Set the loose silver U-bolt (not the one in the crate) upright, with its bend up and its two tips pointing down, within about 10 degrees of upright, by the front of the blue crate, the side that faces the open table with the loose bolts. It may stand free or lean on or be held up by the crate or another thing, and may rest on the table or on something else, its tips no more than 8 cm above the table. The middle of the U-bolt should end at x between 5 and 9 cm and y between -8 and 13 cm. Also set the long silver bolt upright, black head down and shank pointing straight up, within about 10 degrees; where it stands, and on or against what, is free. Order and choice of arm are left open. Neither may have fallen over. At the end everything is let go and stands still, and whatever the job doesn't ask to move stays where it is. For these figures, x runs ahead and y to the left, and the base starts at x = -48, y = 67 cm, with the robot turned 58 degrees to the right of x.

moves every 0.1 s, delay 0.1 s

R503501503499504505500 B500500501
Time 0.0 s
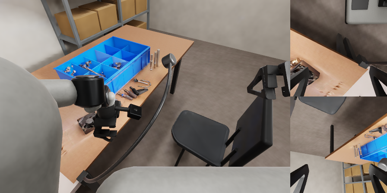C546 R576562319497582557400497499089e618560234 L471617324501600497500497400089e415529273

R505504506498507509500 L500498502
R509504511497512516500 L500498502
R512505515496515520500
R516507518496519523493
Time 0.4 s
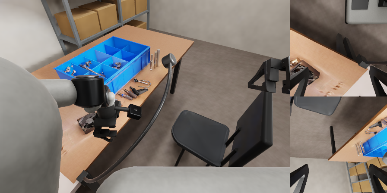C546 R579563323490582556403480513089e617562233 L471617324501600497500497400089e415529273

R517509520496520525493e496518496
R519510521496520526492e495520497
R520506522498520525500
R520504523500520524494
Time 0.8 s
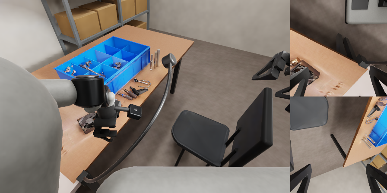C546 R586566331476580556423450539078e616568231 L471617324501600497500497400089e415529273

R523512524498521525500
R523516523497520525495e493519499
R525519523497520526500e492521500
R525518523498521525494
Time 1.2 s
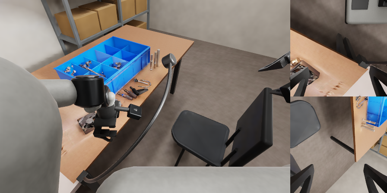C546 R594574340465572560459431560072e614573230 L471617324501600497500497400089e415529273

R524516524499521524500
R523527523497521524495
R522532522496521524500e493516502
R519536522495521524494e493517505
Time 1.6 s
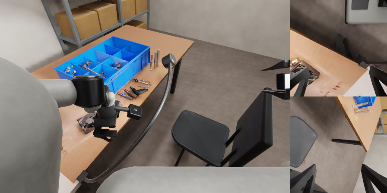C546 R603582350461562568502426568065e613578230 L471617324501600497500497400089e415529273

R516537522495521524500
R511539522494521523494
R506545522493521524500
R496552520491519523495
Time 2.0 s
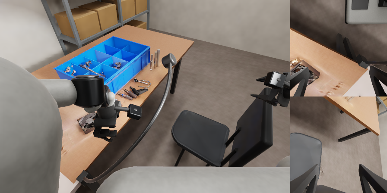C546 R606600359462555574545441567057e611582233 L471617324501600497500497400089e415529273

R491553520490519522500
R480550519489518520494
R474549517488516519500
R465543515488513517494
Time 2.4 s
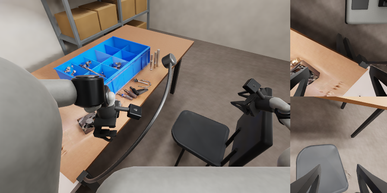C546 R598622366463557574574470560050e610586241 L471617324501600497500497400089e415529273

R462540514488512515500
R460531511489509511495
R462525509490507509500
R469516506493505506494
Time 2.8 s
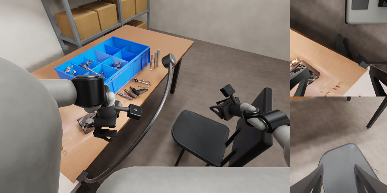C546 R582637369462562568584494553044e605591249 L471617324501600497500497400089e415529273

R477512504494504504500
R488508501496502502500
R497504501
R501504499
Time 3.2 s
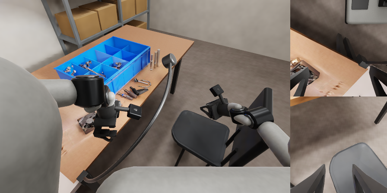C546 R575639371460563566586500551039e602594253 L471617324501600497500497400089e415529273

R501504499
R500504498
R500504498
R501503499
R501502499
R501502499
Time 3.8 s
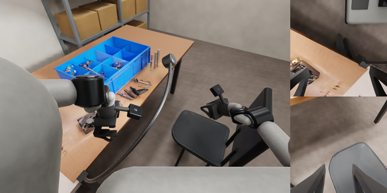C546 R576640371461564566586500551039e602594254 L471617324501600497500497400089e415529273

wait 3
B503497506
B505495512
B508492516
B510490518
B510490519
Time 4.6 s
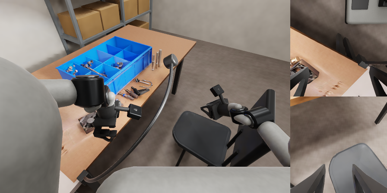C545 R571638367461564566586500551039e598592250 L466615320501600497500497400089e410527269

B511490519
B510490518
B510490518
B510490518
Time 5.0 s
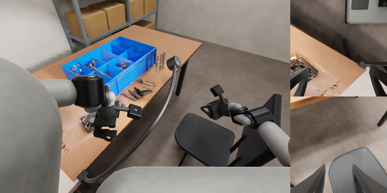C546 R576639367460564566585500552039e604593250 L471616319501600497502497400089e416529267

B511490519
B511490519
B511490519
B510489519
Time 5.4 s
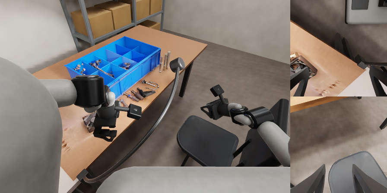C546 R577638367460564566585500552039e605593250 L473615318501600497502497400089e418528266

B510489518
B510489518
B510490518
B510490519
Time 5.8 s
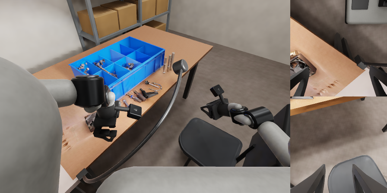C546 R573638369460564566585500552039e602593252 L469615320501600497502497400089e414528268

B510490519
B510490519
B511490519
B511490518
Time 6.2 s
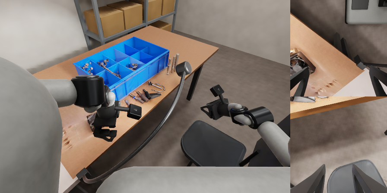C546 R575639367460564566585500552039e603594250 L471616319501600497502497400089e416529267

B511490518
B510489518
B510489519
B510489519
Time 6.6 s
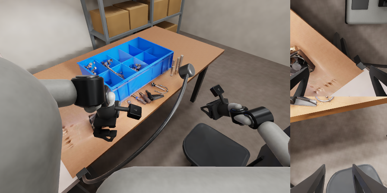C545 R575642367460564566586500552039e602596250 L470619319501600497501497400089e415532268

B510490519
B510490519
B510490518
B510490518
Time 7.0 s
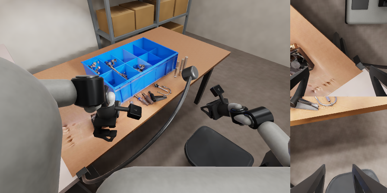C545 R575636373460564566585500552039e604590256 L471613325501600497502497400089e417525273

B510489518
B510489519
B510489519
B510490519
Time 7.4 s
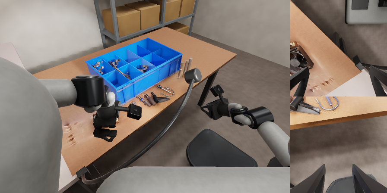C545 R575638371460564566585500552039e603593254 L470615323501600497502497400089e415528271

B510490519
B510490518
B510490518
B510489518
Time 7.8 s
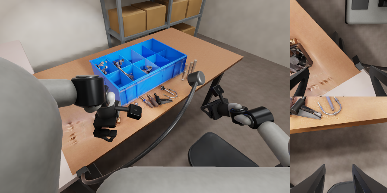C545 R575636371460564565585500553039e604590254 L471613321501600497503497400089e416525269

B510489519
B510489519
B510490519
B510490519
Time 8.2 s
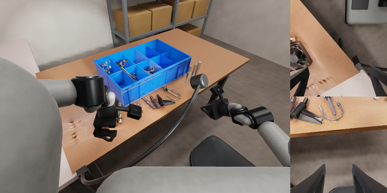C545 R572640366460564566585500552039e601594249 L468616317501600497502497400089e413529265

B510490518
B510490518
B510489518
B510489519
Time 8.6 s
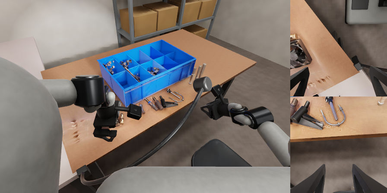C547 R575640367461564566586500551039e602594250 L471617320501600497501497400089e415530269

B510489519
B510490519
B510490519
B510490518
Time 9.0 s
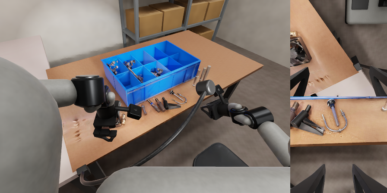C546 R575640368459564565585500553039e604594251 L471617318501600497503497400089e417529266

B510489518
B510489518
B510489519
B510490519
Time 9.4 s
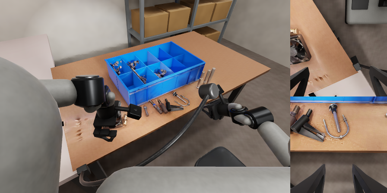C546 R574634370460564566585500552039e602588253 L470611321501600497502497400089e415523269

B510490519
B510490519
B510489518
B510489518
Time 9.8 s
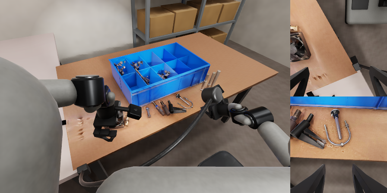C545 R575638368460564566585500552039e603592251 L471615320501600497502497400089e416528268

B510489518
B510490519
B510490519
B510490519
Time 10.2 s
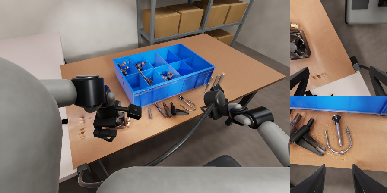C545 R572636371460564566585500552039e600590254 L468613323501600497502497400089e413525271

B510489519
B510489518
B510489518
B510489518
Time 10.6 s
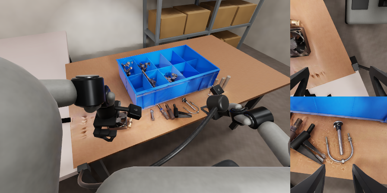C545 R575638369460564566585500553039e604592252 L471615320501600497502497400089e417528268

B510490519
B510490519
B510490519
B509489519
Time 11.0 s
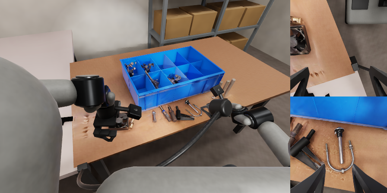C546 R575638367460564566586500552039e603593250 L471615319501600497502497400089e415528267

B509489518
B509489518
B507492513
B505495507
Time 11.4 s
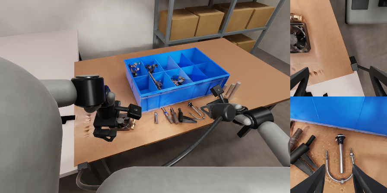C546 R574641368460564566585500552039e601596250 L469618320501600497502497400089e414531268

hold
hold
hold
hold
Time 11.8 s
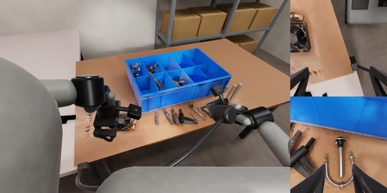C546 R572641369461564566586500551039e598596252 L467618321501600497501497400089e412531270

R498510505500500500484
R496521510501501500484
R495516507501500501492
R496510509
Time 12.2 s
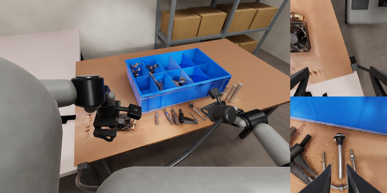C546 R571649369461565565586501550022e597597253 L467618321501600497501497400089e412531270

R497509512
R495512511
R492507505
R494504505
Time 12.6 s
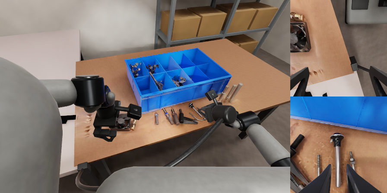C546 R571653373462564567587500550022e594598256 L467618321501600497501497400089e412531270

R495503507
R494505506
R494503505
R494502505
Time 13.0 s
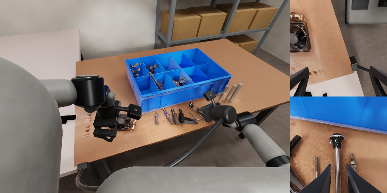C546 R570656375462564567587499549022e592599258 L467618321501600497501497400089e412531270

R494503505
R494503504
R495502504
R496500503
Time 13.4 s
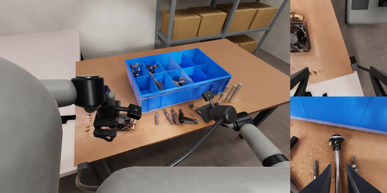C546 R570658376462564567587499549022e591599260 L467618321501600497501497400089e412531270

R496498502
R496498501
R496499500
R498499500
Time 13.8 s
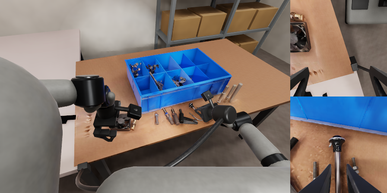C546 R569657377462564567587500550022e591599260 L467618321501600497501497400089e412531270

hold
hold
hold
R500502501
R500505501
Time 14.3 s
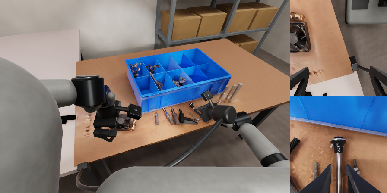C546 R569657377461563567586500550022e591599261 L467618321501600497501497400089e412531270

R500507500499499500500
R499507500
R500505501500498500500
R499503501
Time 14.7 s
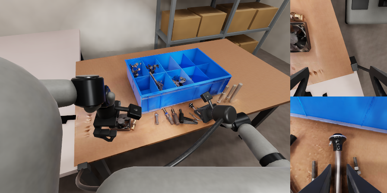C546 R569660377460564566585500552022e590599262 L467618321501600497501497400089e412531270

R499504500
R500500500
R500500500
hold
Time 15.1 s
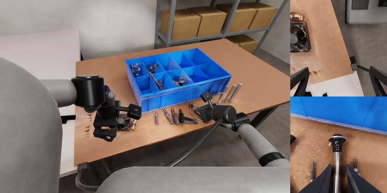C546 R569660378460563566585500553022e590599262 L467618321501600497501497400089e412531270

hold
R500500500500500500477
R500500499500500500477
R500501499500500500490
R500501499500500500492
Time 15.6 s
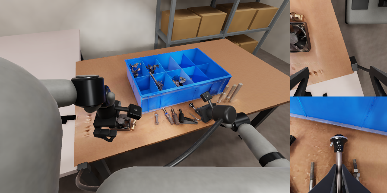C546 R569660378460563566585500553008e591599262 L467618321501600497501497400089e412531270

R500500500500500500492
R500500500500500500492
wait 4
R501488498
R501476497
R502472498501493491492
R506479498501488482492
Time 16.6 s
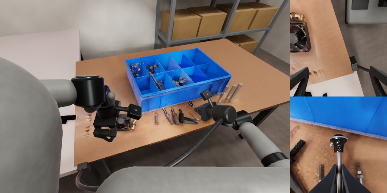C546 R568654376459565565583497555008e594597261 L467618321501600497501497400089e412531270

R507478498501483476492
R506475499502480475492
R514474501502480473492
R517475502502480473492
